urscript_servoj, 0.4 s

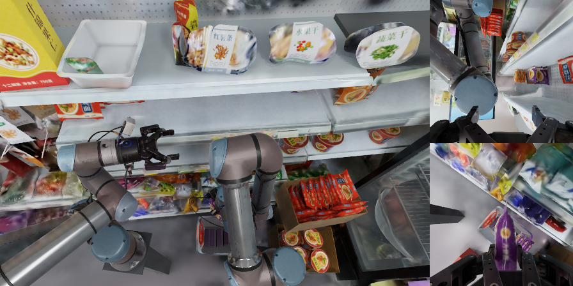R joints 108 -40 145 -199 -88 151, 273 -63 766, 4 5 -100, 74 -67 -1, 38. L joints 57 -129 144 -185 -125 7, 280 101 1416, 36 -92 -14, 93 37 0, 87. Camera -89 -44 2042, 52 4 -85, 11 -99 3
servoj([1.8890, -0.6968, 2.5391, -3.4703, -1.5319, 2.6366]) # right
rq_move(144) # right
servoj([0.9971, -2.2455, 2.5173, -3.2371, -2.1778, 0.1166]) # left
rq_move(2) # left

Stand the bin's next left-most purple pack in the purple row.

servoj([1.5720, -1.4297, 2.6117, -2.8003, -1.3308, 1.9607]) # right
rq_move(255) # right
rq_move(0) # left
